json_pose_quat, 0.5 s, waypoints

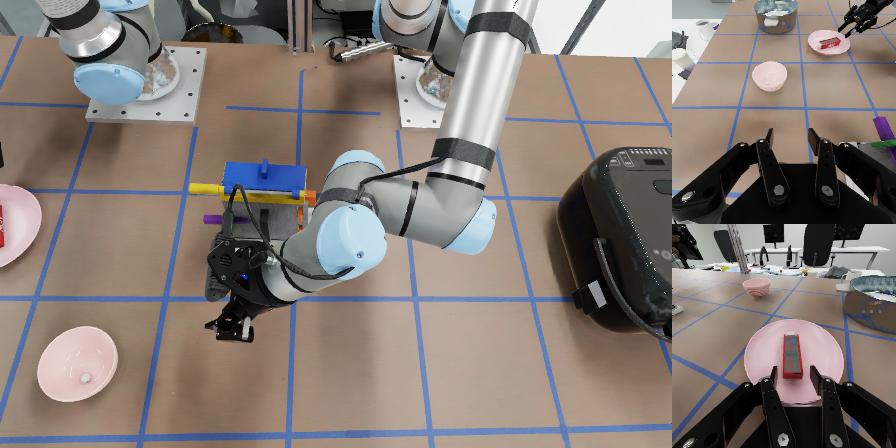R 353 -628 56, 73 28 -62, 35 -94 -1, 52. L 618 -123 157, 0 -64 -77, -100 0 -1, 57. Camera 826 17 823, -47 7 -88, 2 100 7
{"right": {"position": [0.353, -0.628, 0.056], "rotation": [0.082, -0.886, -0.160, -0.428], "gripper": 0.052}, "left": {"position": [0.618, -0.123, 0.157], "rotation": [0.238, 0.664, -0.666, 0.242], "gripper": 0.057}}

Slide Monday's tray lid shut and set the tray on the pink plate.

{"right": {"position": [0.326, -0.638, 0.135], "rotation": [0.079, -0.886, -0.161, -0.428], "gripper": 0.088}, "left": {"gripper": 0.087}}
